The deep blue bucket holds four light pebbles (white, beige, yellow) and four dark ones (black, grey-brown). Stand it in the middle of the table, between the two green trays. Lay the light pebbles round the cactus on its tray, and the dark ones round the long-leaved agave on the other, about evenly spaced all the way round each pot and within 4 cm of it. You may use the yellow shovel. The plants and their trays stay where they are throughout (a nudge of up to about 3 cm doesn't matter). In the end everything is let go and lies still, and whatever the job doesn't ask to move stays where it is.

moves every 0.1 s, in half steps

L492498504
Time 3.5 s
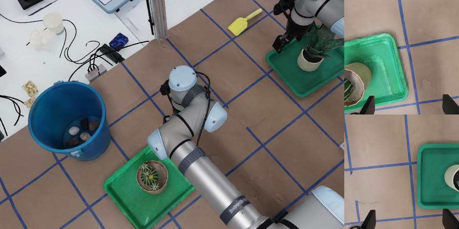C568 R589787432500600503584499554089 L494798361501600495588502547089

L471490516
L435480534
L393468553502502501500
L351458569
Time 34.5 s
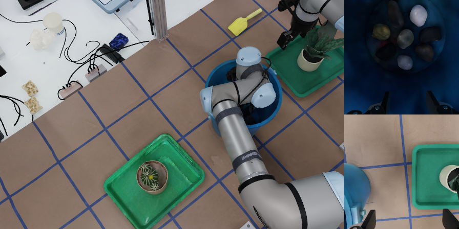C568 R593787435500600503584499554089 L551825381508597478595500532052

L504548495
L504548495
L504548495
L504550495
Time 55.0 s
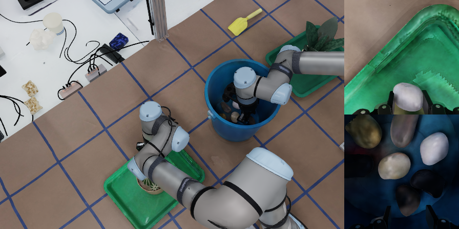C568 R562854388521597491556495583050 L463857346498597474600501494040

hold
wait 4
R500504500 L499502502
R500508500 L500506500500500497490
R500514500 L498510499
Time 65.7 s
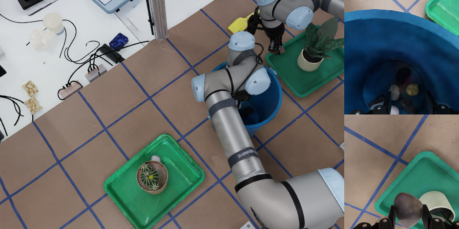C568 R591820450533594492532497595039 L537811384499597476401502512048

R519544522496492492490 L516548512
R519544522495492494490 L516548512
R520544523495492494490 L516548512
R522544521495492494490 L514548511
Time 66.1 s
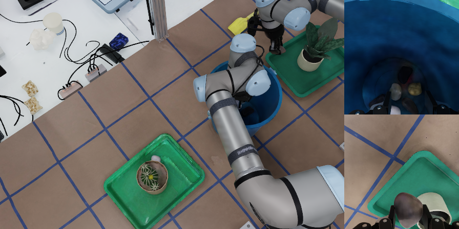C568 R593824452536593492529497596039 L539816386499597475401502511048

R522544521495492494490 L513548512
R523544520495492494490 L513548512
R523544520495492494490 L513548512
R523544520495492494490 L513548512
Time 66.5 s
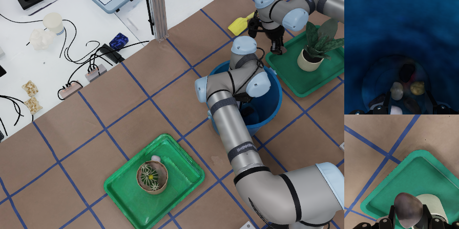C568 R595829455538592491526498597039 L541821387499597475401502511048

R523544520496492495490 L513550510
R526544519496494495490 L513550510
R526542519496494495490 L513550510
R527542518496496495490 L513550510
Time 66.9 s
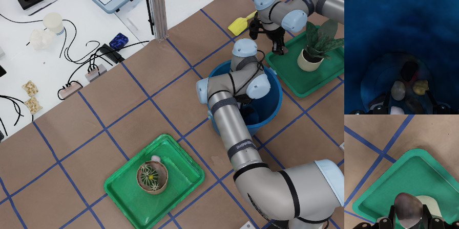C568 R598833457540591491523499597039 L542827388499597475401502511048

R527542518496496495490 L513550510
R527542518 L513550510
R527542518 L513548510
R528542516 L513548510
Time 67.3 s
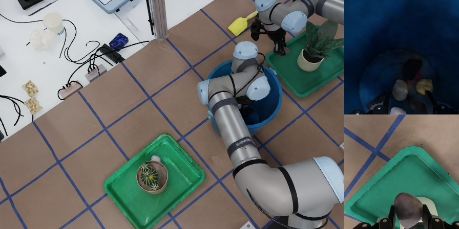C568 R601838459542590491522500598039 L544833390499597475401502511048

R528542516 L513550510
R528542516 L510550510
R528542516 L511550508
R528542513 L510550507
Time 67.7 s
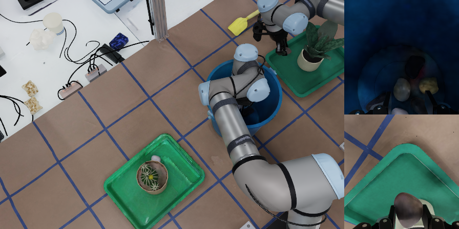C568 R605842462542590491522500598039 L545838391499597475401502511048

R528542513 L510548507
R523534510 L508540506
R521532508 L506538505
R520532507 L505536504
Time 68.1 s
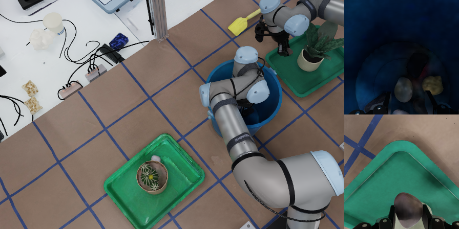C568 R607846463542590491522500598039 L546843391499597475401502511048

R518530506 L505534504
R518530506 L505532504
R516528505 L503530502
R516526505 L503530502
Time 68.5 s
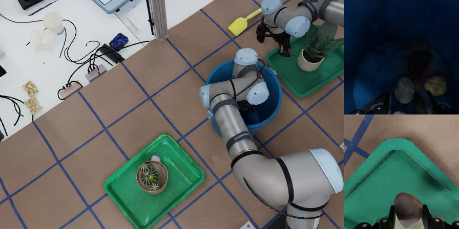C568 R609849464542590491522500598039 L547846392499597475401502511048

R515526504 L503528502
R512520501 L502522501
R510520500 L502520501
R510518500 L503518500
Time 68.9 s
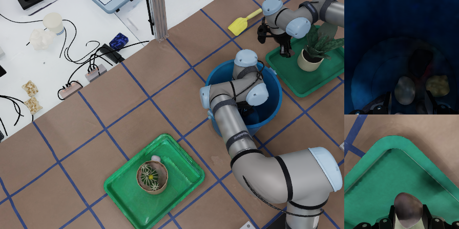C568 R611850464542590491522500598039 L547849392499597475401502511048

R510518500 L503518500
R509518502 L503518500
R509518502 L502518501
R507516500 L502516501
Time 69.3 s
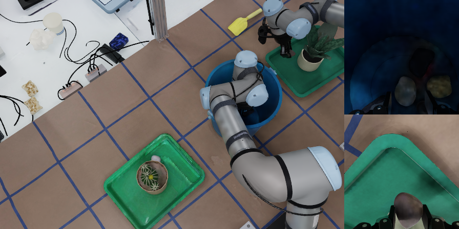C568 R612852465542590491522500598039 L547851392499597475401502511048

R507516500 L500516500
R506514499 L500512500
R506514499 L500512500
R506512499 L500512500
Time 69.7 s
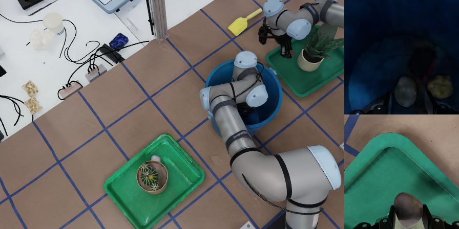C568 R612853465542590491522500598039 L547852392499597475401502511048

R507512498 L500512500
R507512498 L501512498
R505514496 L501512498
R504514498 L501512498
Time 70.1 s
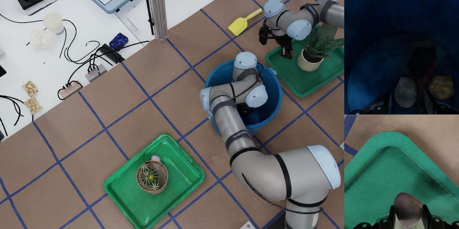C568 R613854465542590491522500598039 L547853392499597475401502511048

R504514498 L500512500
R506514499 L500512500
R506514499 L500512500
R507512498 L500512500
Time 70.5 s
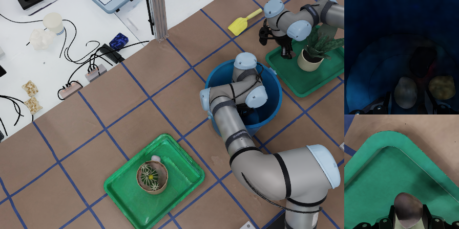C568 R613855465542590491522500598039 L547854392499597475401502511048

R504512498 L500510500
R504510498 L500508500
R502508497 L501506498
R502508497 L501504498
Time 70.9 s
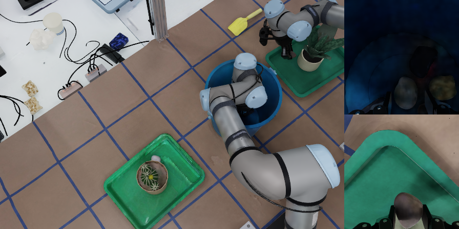C568 R613855465542590491522500598039 L547855392499597475401502511048

R501506498
R501506498
R501504498
hold
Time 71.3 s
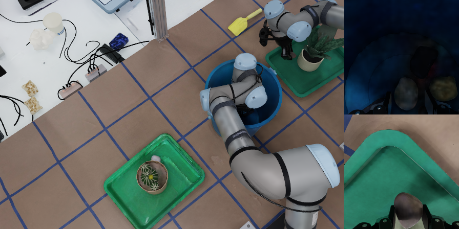C568 R614856465542590491522500598039 L547855392500597475401502511048

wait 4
R502502501 L502504501
R504504501501498498490 L502508501502502501500
R506508502 L503514500
R507512500 L503520500
R507516500 L501524498
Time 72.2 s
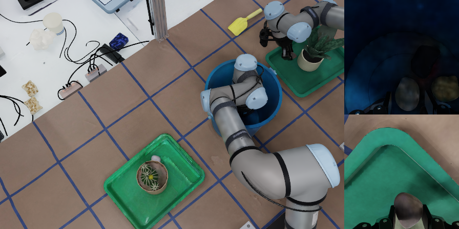C568 R614857465543590491521500598039 L548856392499597476401502511048

R507518500 L500524497
R506516499 L500524497
R506516499 L500522497
R504514498 L500520497
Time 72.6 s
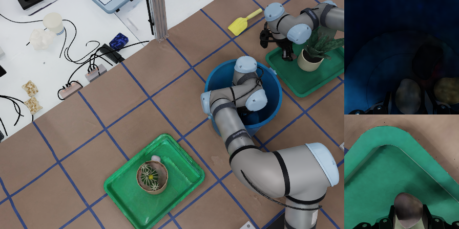C568 R615859465543590491521500598039 L548859392499597476401502511048

R504512498 L500518497
R503510500 L500514497
R503508500 L498512499
R503506500 L498508499
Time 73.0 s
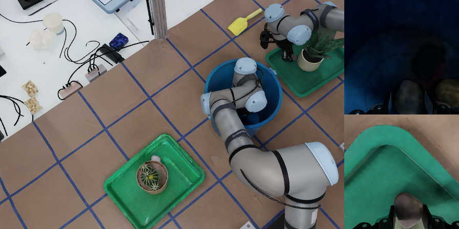C568 R616860464543590491521500598039 L548861392499597476401502511048

R500504500 L498506499
R500502500500500500520 L498504499501500498460
R500502500500500500520 L498502499501500498460
R500502500500500500520 L497502500501500498460
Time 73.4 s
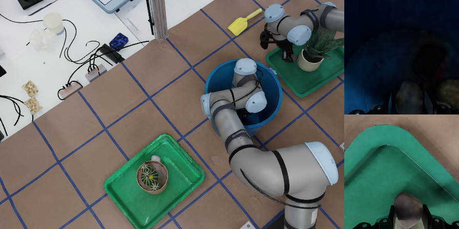C568 R616860464543590491521500598039 L548862391499597476401502512048

R500500500500500500520
R500500500500500500520 L499498502500500500463
L499498502500500500463
L500498500500500500463
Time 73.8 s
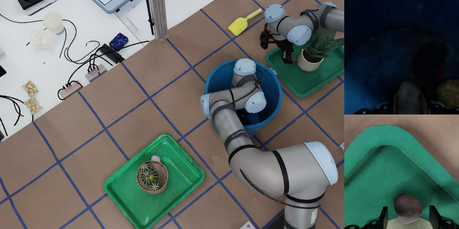C568 R616861464543590491521499598059 L548862391500597476401502512037

hold
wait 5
R496492499 L499490502
R490482500 L499480502
R478464496 L497460500
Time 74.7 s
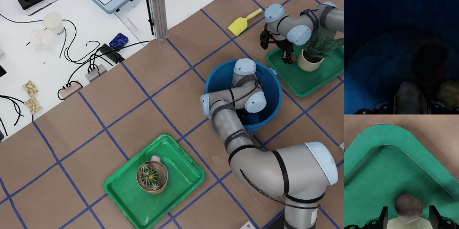C568 R616860464543590491521500598059 L548861391500597476401503512037

R463446492 L497442500
R444422481 L494418495
R427404471 L490398493
R414390458499496502500 L485376486
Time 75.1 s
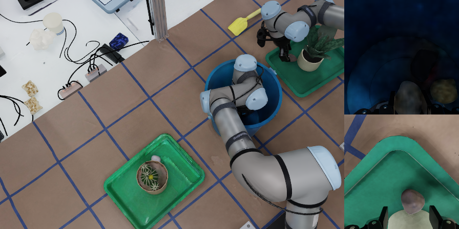C568 R610852463543590491521500598059 L547852391500597476401503512037

R404380448496492502500 L483362482
R400374440491484506500 L479352474504500501490
R397370433488474509500 L477346470506500502490
R403370433484464511500 L474344465507500500490
